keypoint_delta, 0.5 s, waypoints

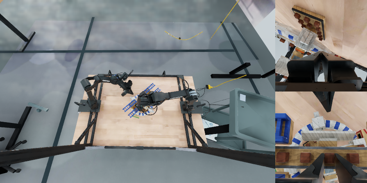R 42 840 296, -34 87 36, 73 0 68, 13. L -53 950 406, 70 53 -48, 26 44 86, 0. Camera 1046, 0 91 41, 100 0 0

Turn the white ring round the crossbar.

R500500500510500509490500491 L470524442523489534529489532
